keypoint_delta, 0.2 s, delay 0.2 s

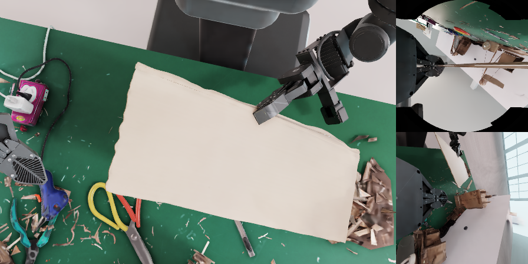R -248 655 57, 59 62 -51, -66 0 -75, 0. L 118 808 190, -71 -32 -62, 48 -87 -11, 3. Camera 983, 0 98 19, 100 0 0

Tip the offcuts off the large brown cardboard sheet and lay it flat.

R500500500 L465508531481534505490529505
